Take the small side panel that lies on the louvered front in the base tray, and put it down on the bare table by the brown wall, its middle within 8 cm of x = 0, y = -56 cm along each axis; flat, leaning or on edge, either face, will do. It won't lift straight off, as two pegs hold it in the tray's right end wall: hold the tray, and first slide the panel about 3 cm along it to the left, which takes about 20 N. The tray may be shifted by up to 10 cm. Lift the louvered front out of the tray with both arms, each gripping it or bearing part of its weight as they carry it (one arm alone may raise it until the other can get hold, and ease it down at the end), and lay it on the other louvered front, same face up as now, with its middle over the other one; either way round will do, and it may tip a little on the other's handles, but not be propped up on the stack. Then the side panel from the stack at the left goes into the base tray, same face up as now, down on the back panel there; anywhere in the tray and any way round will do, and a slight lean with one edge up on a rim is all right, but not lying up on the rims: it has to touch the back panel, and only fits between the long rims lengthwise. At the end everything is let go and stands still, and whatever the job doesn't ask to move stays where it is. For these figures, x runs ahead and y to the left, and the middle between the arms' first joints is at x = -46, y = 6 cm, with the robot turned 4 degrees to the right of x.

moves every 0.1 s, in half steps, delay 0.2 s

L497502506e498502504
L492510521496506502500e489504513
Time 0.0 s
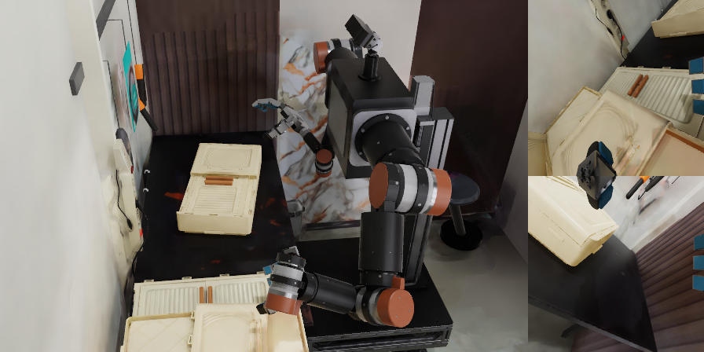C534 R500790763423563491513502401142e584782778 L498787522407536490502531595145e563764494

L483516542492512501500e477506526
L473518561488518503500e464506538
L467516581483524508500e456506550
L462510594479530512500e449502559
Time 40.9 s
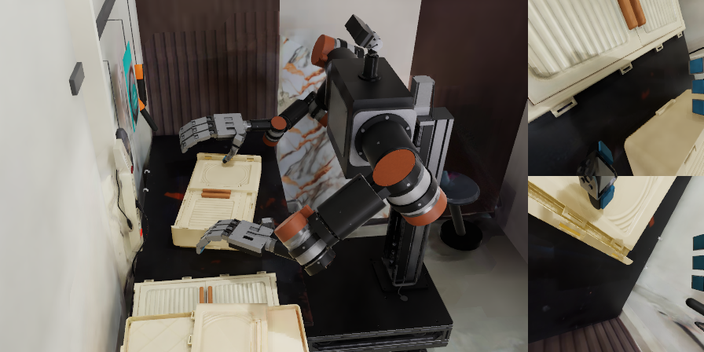C534 R447797726468590529590539480140e551776795 L480816601488599509401489489144e532746519

hold
R500504500
R500508500
R500504500
R500502500
R498504500
R498504498
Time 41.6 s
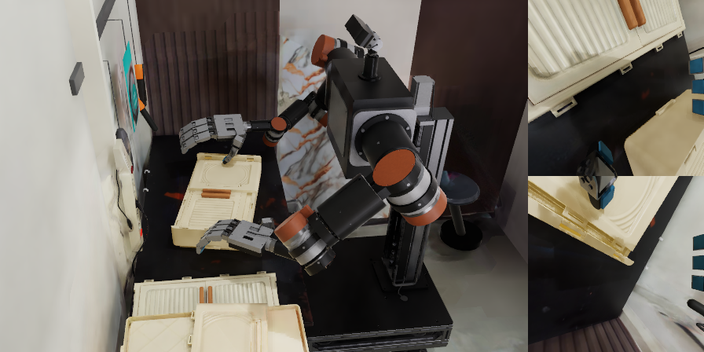C534 R447798726468590529590539480140e551776795 L480816601488599509401489489144e532746519

R500502498
R500504498
R500504498
R500504498
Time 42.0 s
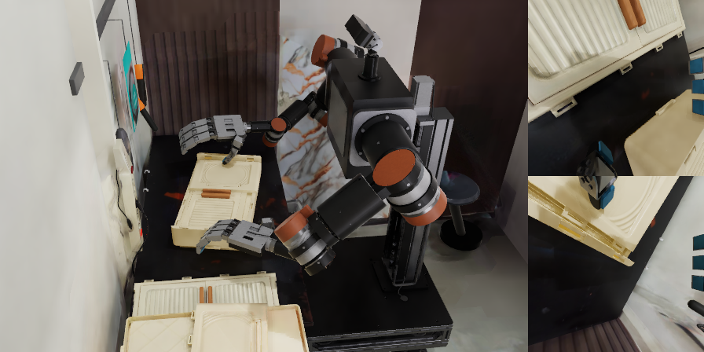C534 R447798726468590529590539480140e551776795 L480816601488599509401489489144e532746519

hold
R500502498
R500504498
R500504498
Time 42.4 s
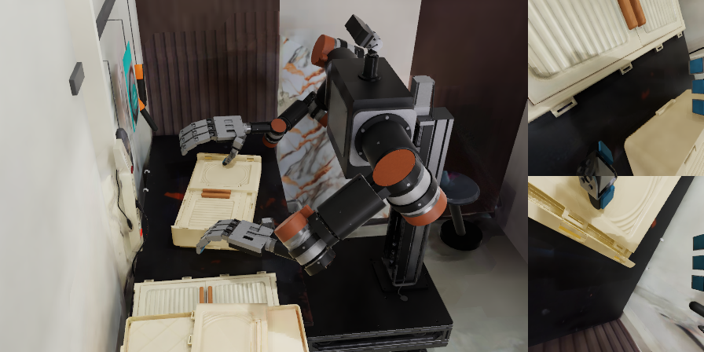C534 R447799725468590529590539480140e551776795 L480816601488599509401489489144e532746519

R500504498
R500504498
R498504498
R498504498
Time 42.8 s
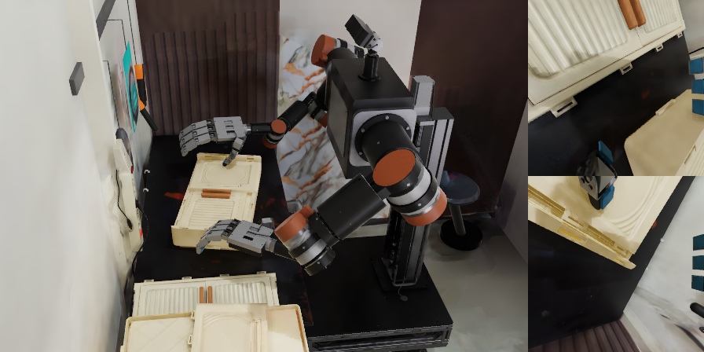C534 R447800725468590529590539480140e551776794 L480816601488599509401489489144e532746519

R500500500
R500500500
hold
hold
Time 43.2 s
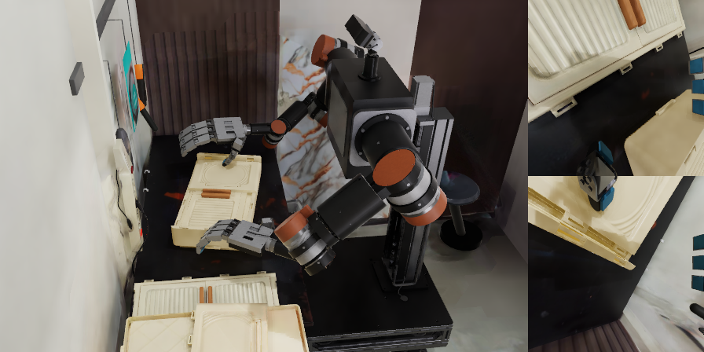C534 R447800725468590529590539480139e550776794 L480816601488599509401489489144e532746519

R500490500
R500478500
R511484493
R520494486498502502500
R524498484498502504500
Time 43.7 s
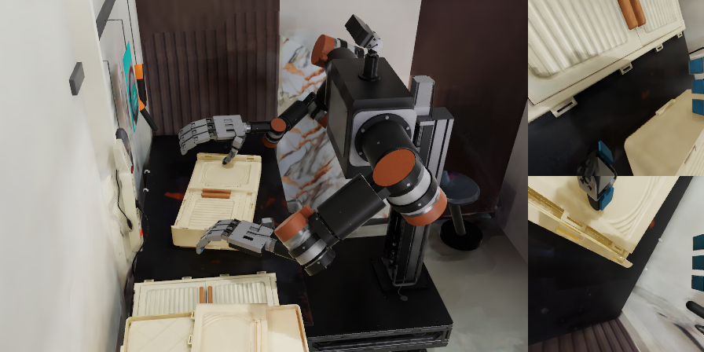C534 R448797724468590529590539480140e551777793 L480816601488599509401489489144e532746519

R524500482500502504500
R524500482
R524498482498502502500
R520498486
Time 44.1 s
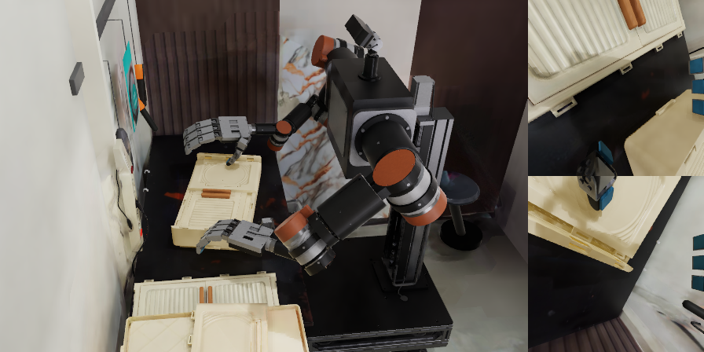C534 R453797721466589529589541478140e554779791 L480816601488599509401489489144e532746519

R520500486500502502500
R522498484500502504500
R524498482500502504500
R524498484
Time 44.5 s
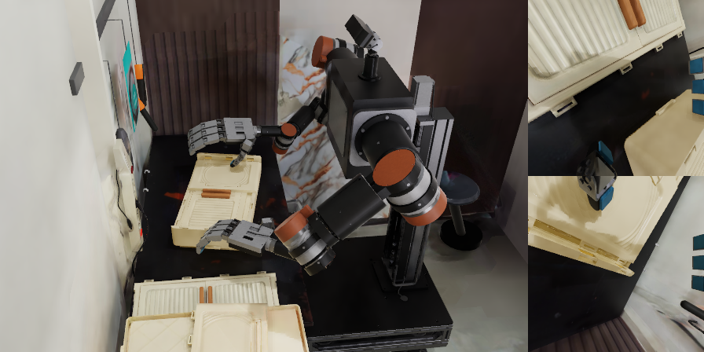C534 R457796718465589529587543477140e557780789 L480816601488599509401489489144e532746519

R522498484498502502500
R520500486
R517500488500502502500
R513498491
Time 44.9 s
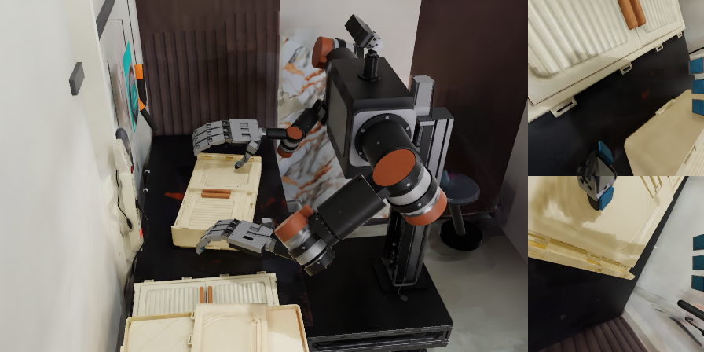C534 R462796715463588529586544475140e560781786 L480816601488599509401489489144e532746519

R513500491500502502500
R513502491
R513504491
R511502493498500502500
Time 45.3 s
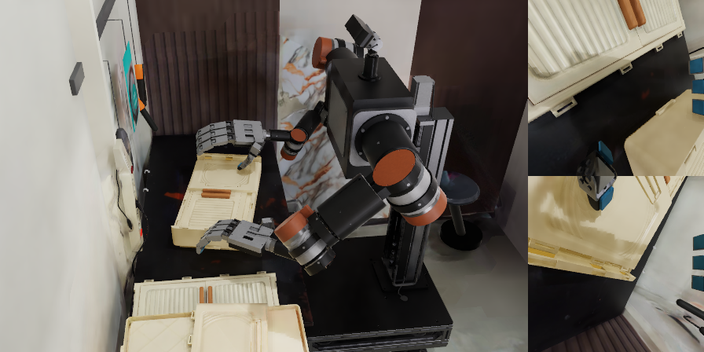C534 R464796713462588530585546474140e562782784 L480816601488599509401489489144e532746519

R509502493
R509502493
R509502493500502500500
R507502495
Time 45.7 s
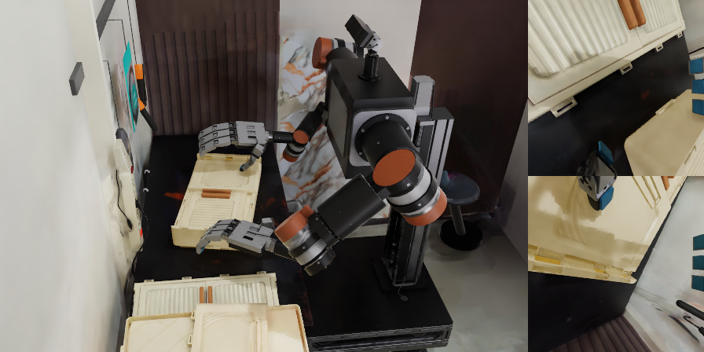C534 R467796711461588529585546473140e563782783 L480816601488599509401489489144e532746519

R507500495
R506500497
R506502497500500502500
R504502496
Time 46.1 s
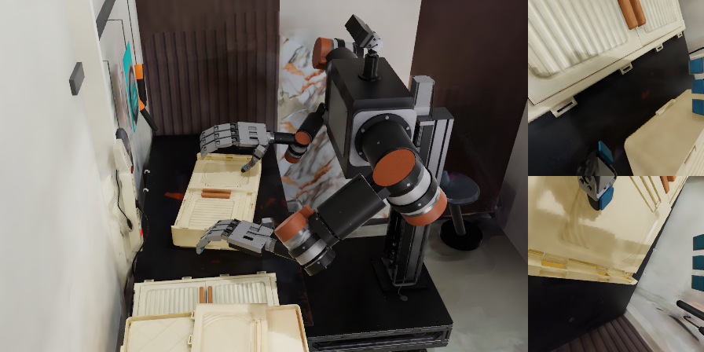C534 R468796710462587529584546473140e564783782 L480816601488599509401489489144e532746519

R504500496
R504500498
R504500498
R504500496
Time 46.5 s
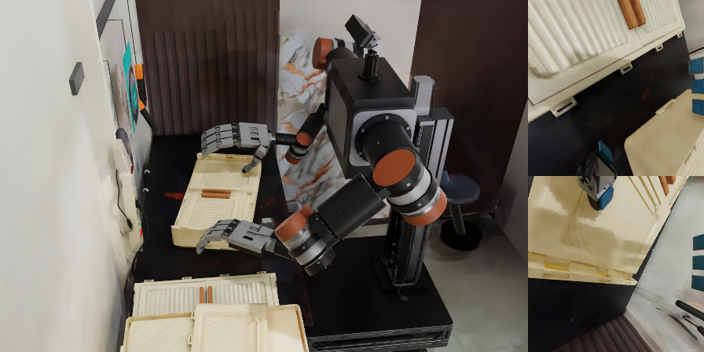C534 R469797710461587529584547473140e564783781 L480816601488599509401489489144e532746519

R504502496500502502500
R504502496
R504500496
R504500498
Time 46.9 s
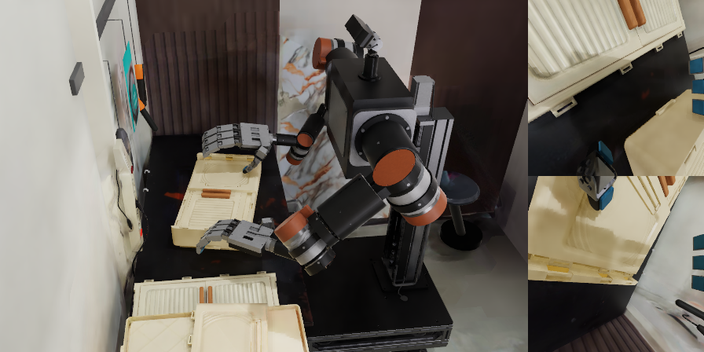C534 R470797709460587530583548472140e565783781 L480816601488599509401489489144e532746519

R504502498
R504502496
hold
hold
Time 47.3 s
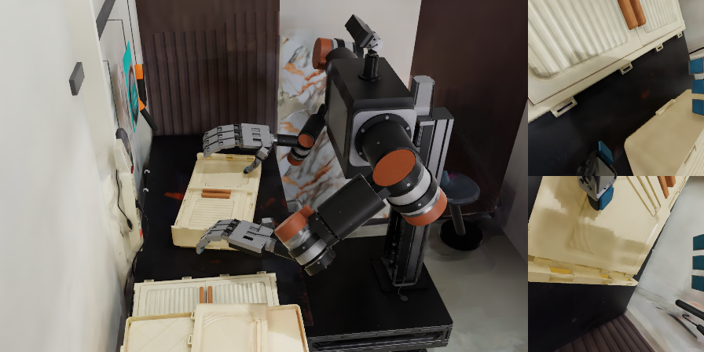C534 R471797709460587530583548472140e565783780 L480816601488599509401489489144e532746519

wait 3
R500504500
R500506500
R500504500
hold
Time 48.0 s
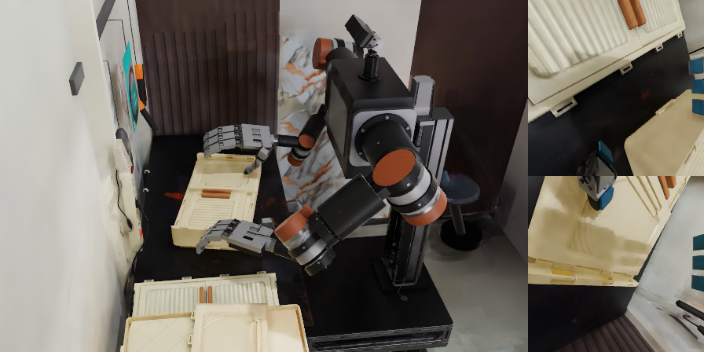C534 R471797708460587530583548472140e565783780 L480816601488599509401489489144e532746519

R500502500
hold
R498502500
R498504500
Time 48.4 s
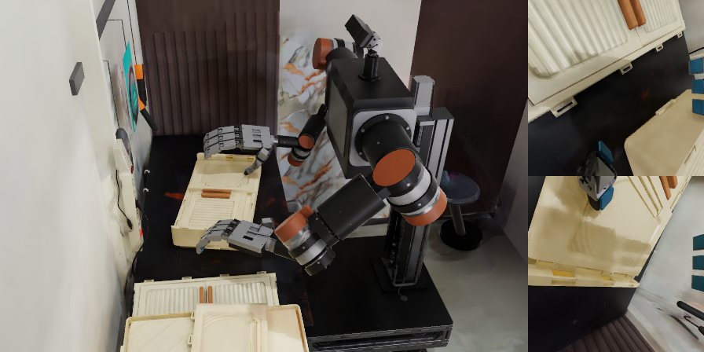C534 R471798708460587530583548472140e565783780 L480816601488599509401489489144e532746519

hold
R500504500
hold
R500504500
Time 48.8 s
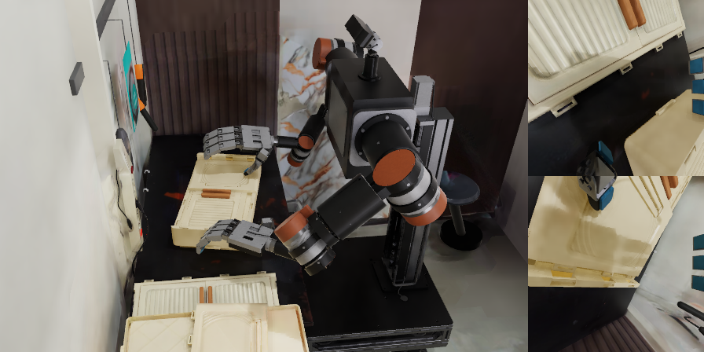C534 R471799708460587530583548472140e565783780 L480816601488599509401489489144e532746519

hold
R500502500
R500500500
hold
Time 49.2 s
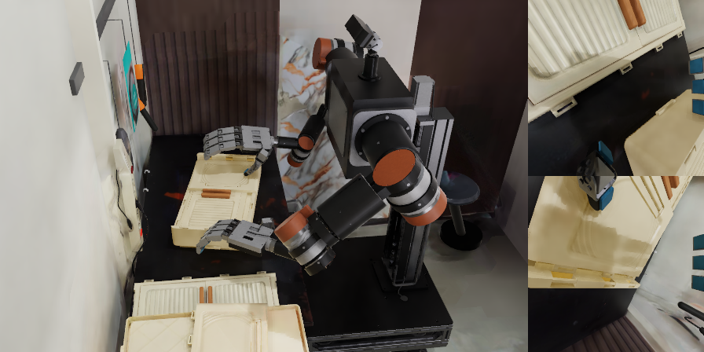C534 R471799708460587530583548472140e565783780 L480816601488599509401489489144e532746519

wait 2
R500504500
R500506500
R512504499
R524504499
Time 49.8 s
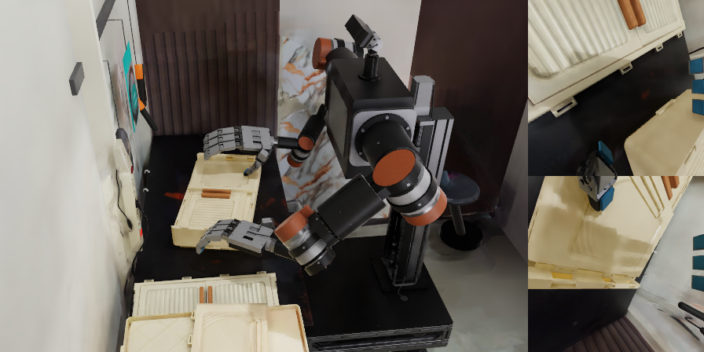C534 R471799708460587529583548472139e565783780 L480816601488599509401489489144e532746519

R528504497
R523502496
R525502497
R528502497
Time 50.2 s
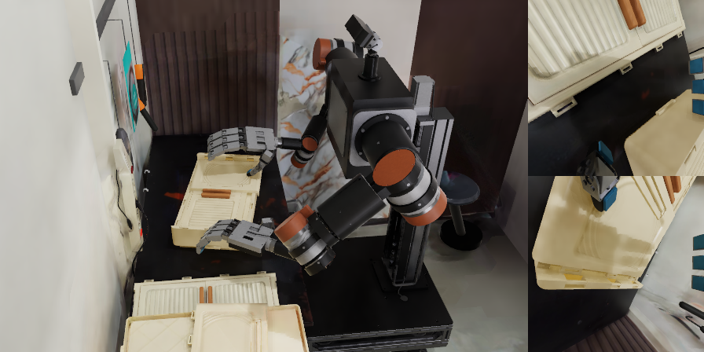C534 R475800708460587530583548472138e567783780 L480816601488599509401489489144e532746519

R528502497
R523502496
R525502497
R528502497
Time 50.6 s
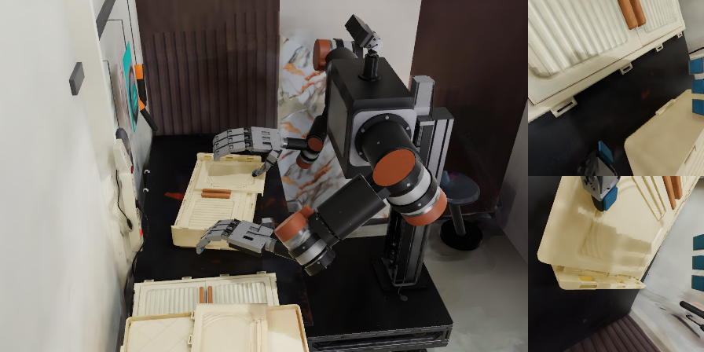C534 R480800708460587530583548472138e571783780 L480816601488599509401489489144e532746519

R528504497
R523504496
R525502497
R528502497
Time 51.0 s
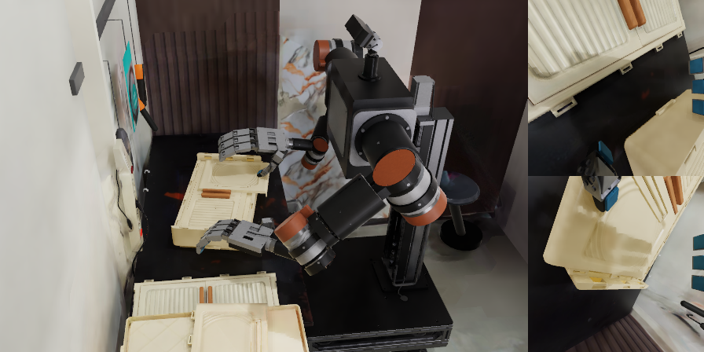C534 R486800707460587530583548472137e574783780 L480816601488599509401489489144e532746519

R528504497
R523502496
R516492498
R512482499
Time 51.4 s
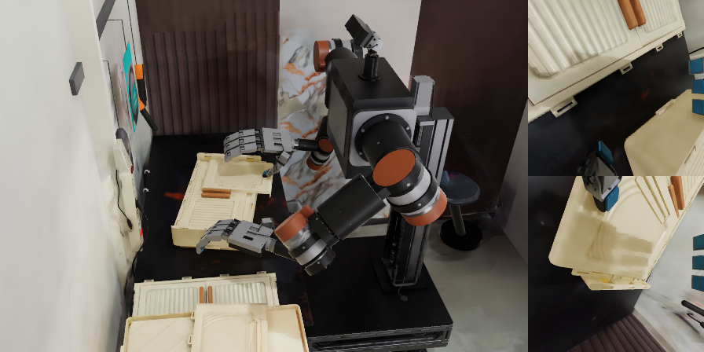C534 R491800706460587530583548472137e577782780 L480816601488599509401489489144e532746519

R518488498
R525496497
R526498497
R525498497
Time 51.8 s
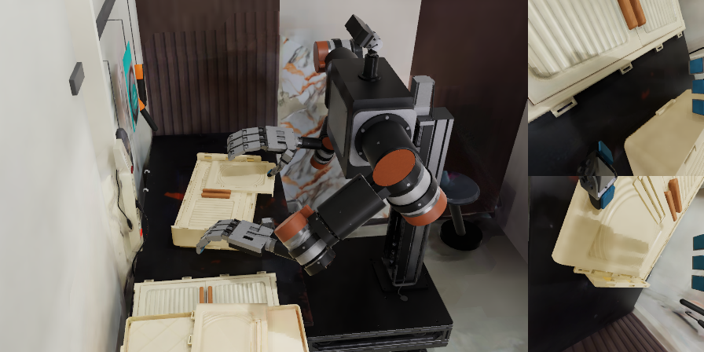C534 R495798706460587530583548472140e580782781 L480816601488599509401489489144e532746519

R522500498
R520500498
R518500498
R516500498
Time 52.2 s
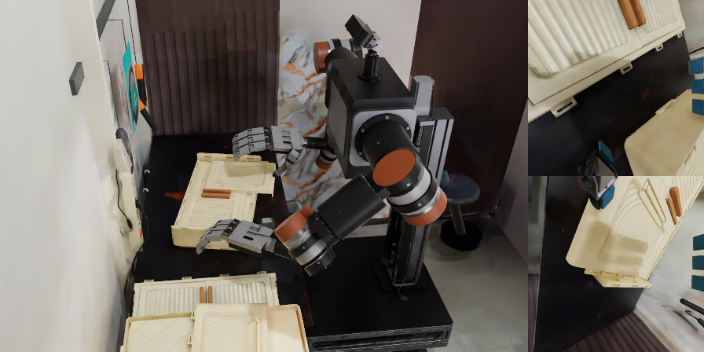C534 R500798706460587530583548472140e583782781 L480816601488599509401489489144e532746519

R516500500
R514500500
R512500499
R508498499
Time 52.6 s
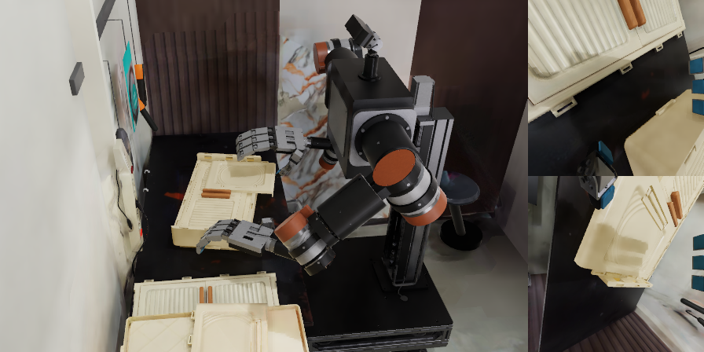C534 R503798705460587530583548472140e585781781 L480816601488599509401489489144e532746519

R516482498
R525468497
R516480498
R504496498
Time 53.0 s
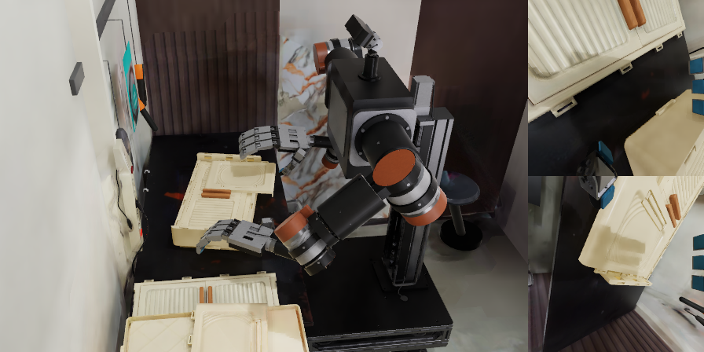C534 R507794705460587530583548472140e587781781 L480816601488599509401489489144e532746519

hold
hold
L491480475501500506500e500488480
L474432421508500521500e507468436
L474396387515500532500e518452409
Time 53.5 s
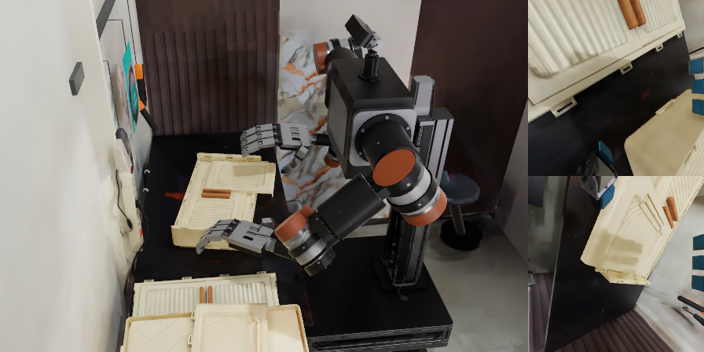C534 R507794705460587530583548472140e588780780 L480815600488599509401489489144e532745517

L488414408511500525500e518460427
L496464459503500510500e509482469
L499494490
hold
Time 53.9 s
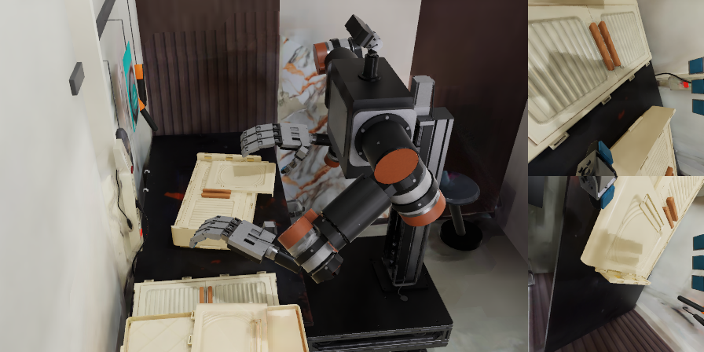C534 R507794705460587530583548472140e588780780 L476799582471594517405473488144e534738504

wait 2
R502508498502500502500e496502500
R507526495509498509500e484504496
R511544491518496518500e473508493
R513550491523494525500e463510488
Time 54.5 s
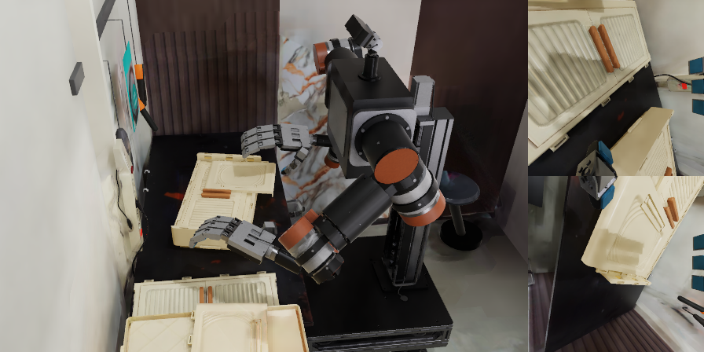C534 R508796704458585532582551474140e586781780 L476799582471594517405473488144e535738503

R513544493523492529500e461510488
R511534495517492526500e467508488
R506520499512494517500e481504492
R502506500505498507500e492502497
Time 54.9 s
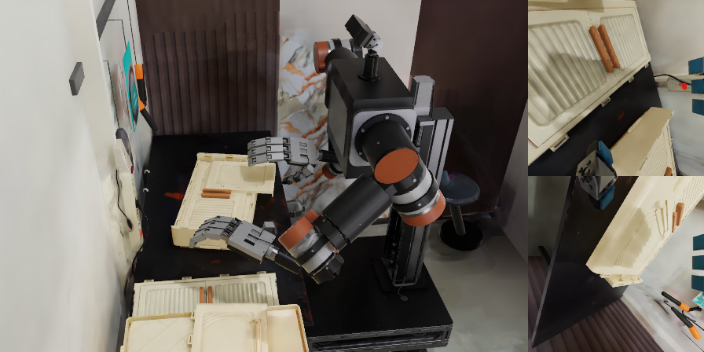C534 R511806703441569542571569487140e580782778 L476799582471594517405473488144e535738503

hold
hold
hold
hold
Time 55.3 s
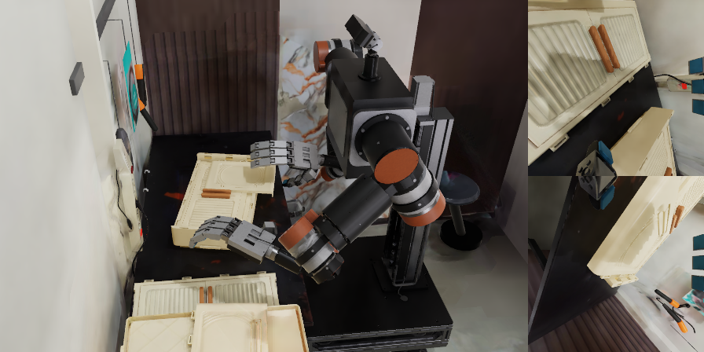C534 R511807703439566542569571489140e576783777 L476799582471594517405473488144e535738503

R484506498507498509500e480502496
R450516501523492529500e439506489
R421516504533488544500e411504484
R431506507528492537500e427500488
R467500505512498515500e468500495
R494500501
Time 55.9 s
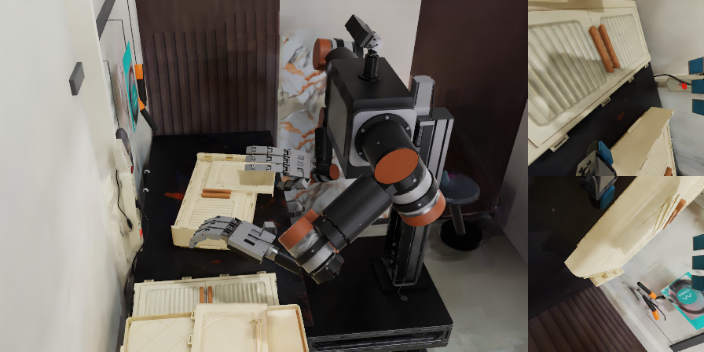C534 R499810704423540549550586508140e566784775 L476799582471594517405473488144e535738503

R500500500
hold
hold
R500498500500500500460 L500500500500500500460
R500498500500500500460 L500500500500500500460
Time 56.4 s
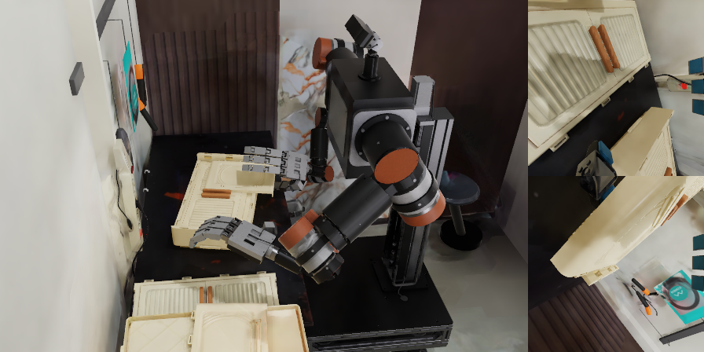C534 R498809704422539549549587509140e563784775 L476799582471594517405473488144e535738503

R500498500500500500460 L500500500500500500461
R500498500500500500460 L500500500500500500460
R500498500500500500460 L500500500500500500510
R500496500500500500460
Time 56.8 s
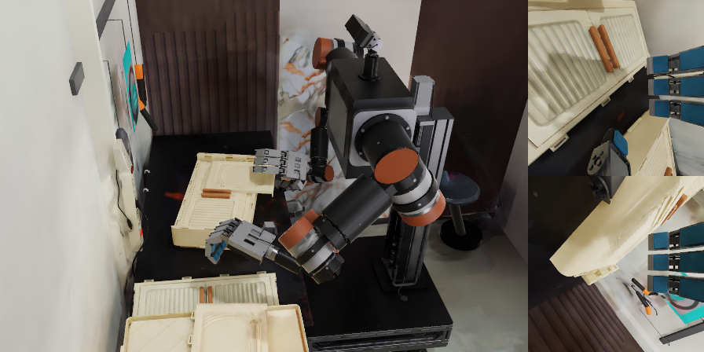C534 R498809704422539549549587509047e563783775 L476799582471594517405472488051e535738503

R500496500500500500496
hold
R500496500
R500496500
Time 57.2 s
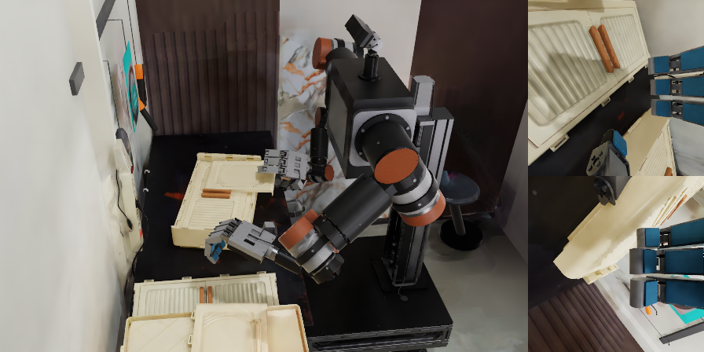C534 R498809704422539549549587509000e563783775 L476799582471594517405472488056e535738503

R500496500 Le509508495
Le509508493
R500494500
R500492500
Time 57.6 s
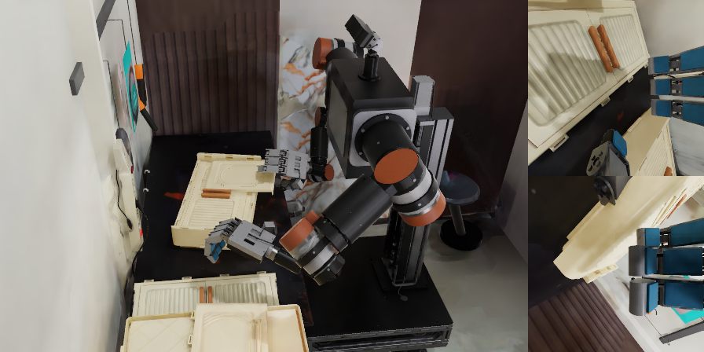C534 R498808704422539549549587509000e563783776 L476798582471594517405472488056e535738503

R500482500
R500474500
R500478500
R496478500
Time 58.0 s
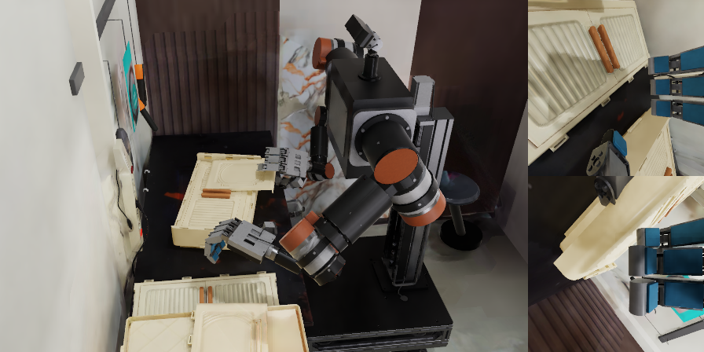C534 R498804704422539549549587509000e563783778 L476799582471594517405472488056e535739502

R494474501
R492472501
R492472501
R494470501
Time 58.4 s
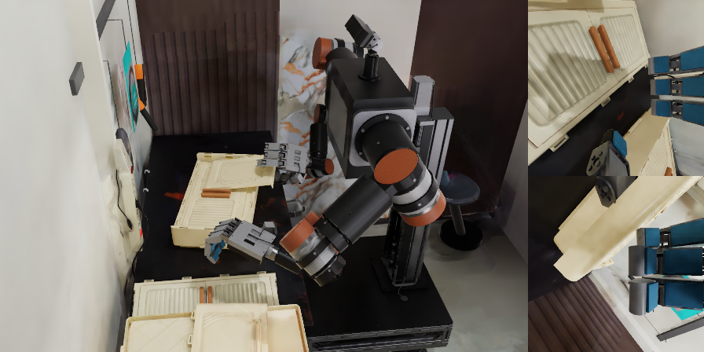C534 R497800704422539549549587509000e562782781 L476799582471594517405472488056e536739502

R494470501
R494474501
R494474501
R492472501
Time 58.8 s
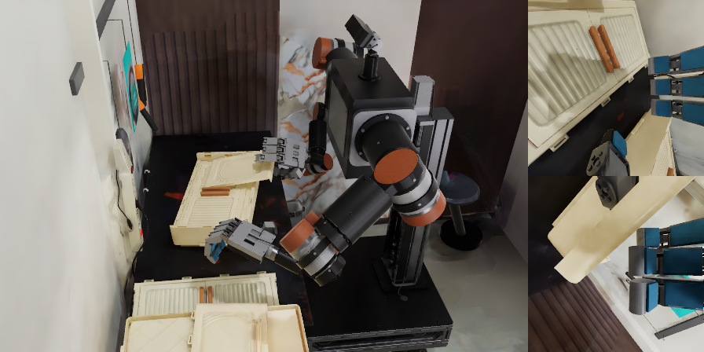C534 R496795704422539549549586509000e562782783 L476799582471594517405472488056e536739502

R492470501
R494472501
R494472501
R492472501
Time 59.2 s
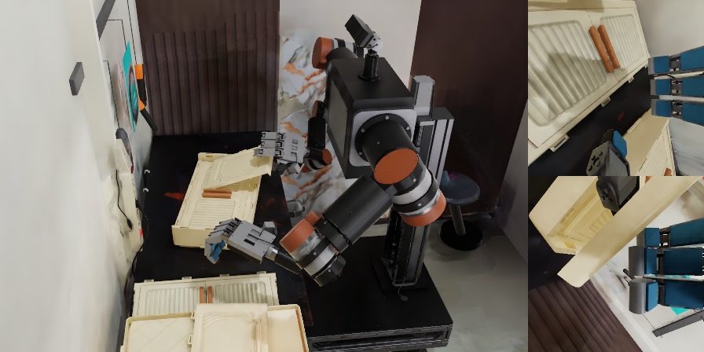C534 R494788704422539549549587509000e561781786 L476799582471594517405472488056e536739502

R494474501
R494472501 Le507506495
R494472501 Le507506495
R494472501
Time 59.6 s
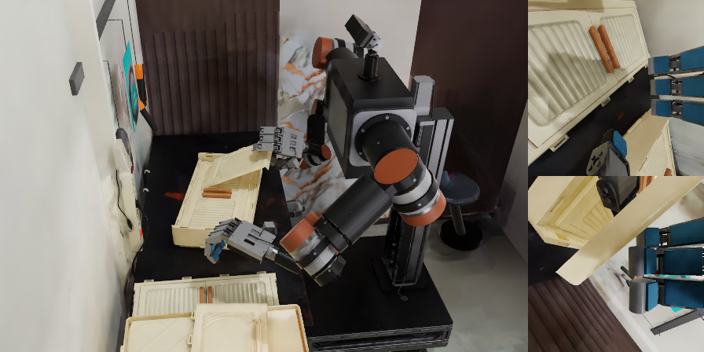C534 R492782704422539549549587509000e560780787 L476798582471594517405472488056e536739502

R492472501
R492472501
R494472501
R494474499
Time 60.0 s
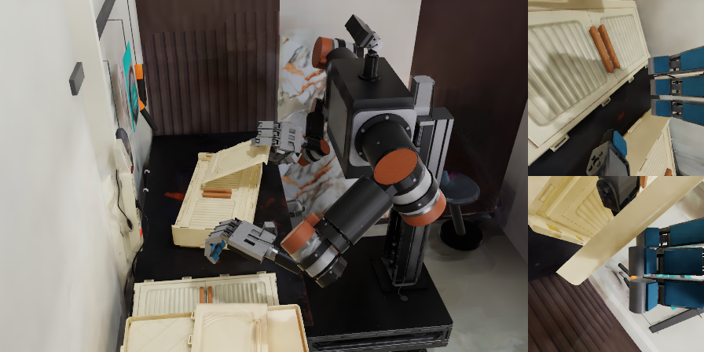C534 R491777705422539549549587509000e559780789 L476798582471594517405472488056e536739502

R496484500
R498486502
R496482502
R496482500
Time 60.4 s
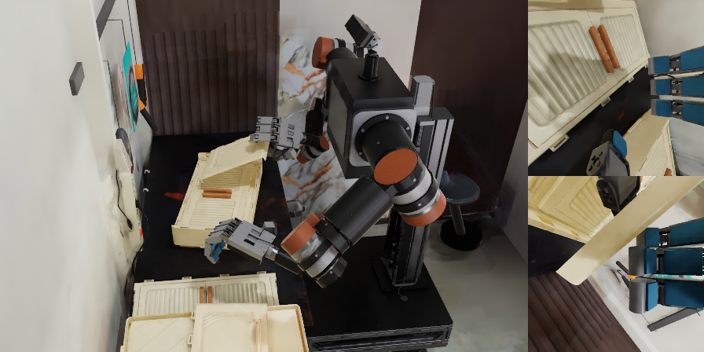C534 R490773705422539549549587509000e559780789 L476799582471594517405472488056e536739502

R496484500
R496484502
R498486502
R498488500
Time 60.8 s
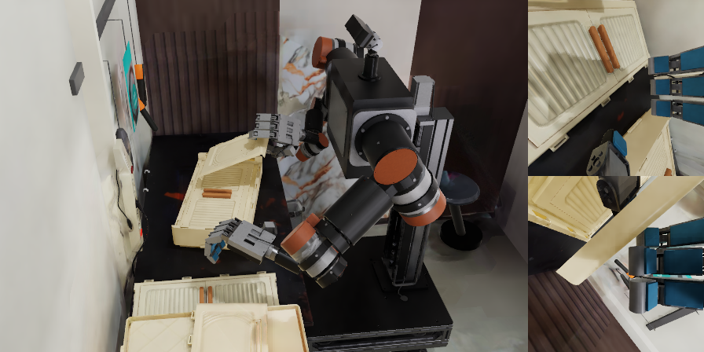C534 R489769705422539549549587509000e558779790 L476799582471594517405472488056e537739502

R498488500
R498490500
R498490500
R498490500
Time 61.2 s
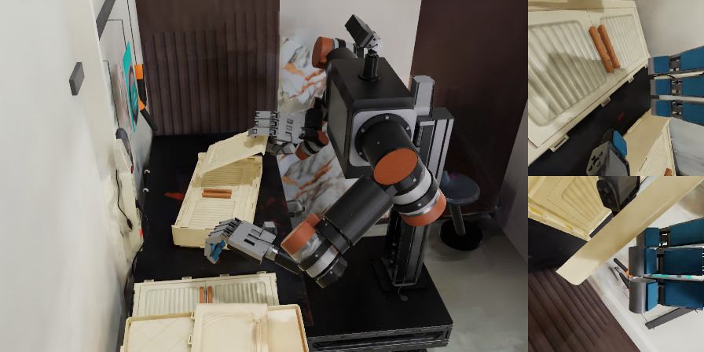C534 R489768705422539549549587509000e558779790 L476799582471594517405472488056e537739502

R498492500
R500492502
R500492502
R498494500
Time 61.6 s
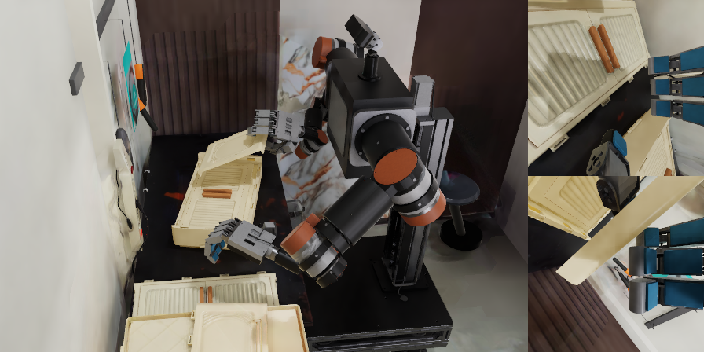C534 R488766705422539549549587509000e558779790 L476799582471594517405472488056e537739502

R498494500
R500494500
R500494500
R500494500
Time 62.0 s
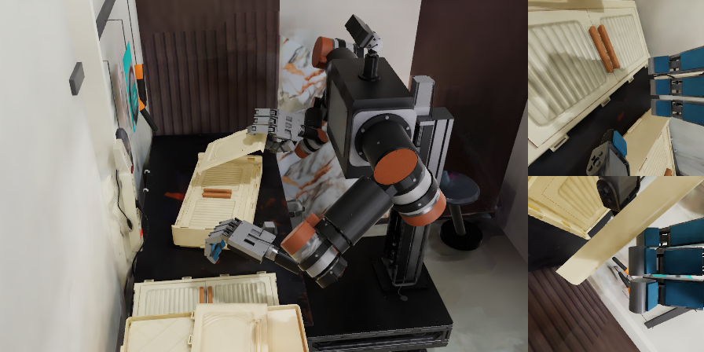C534 R488765705422539549549587509000e558779790 L476799582471594517405472488056e537739502

R498494500e512502501
R498494500e512502501
R500494502
R500494500
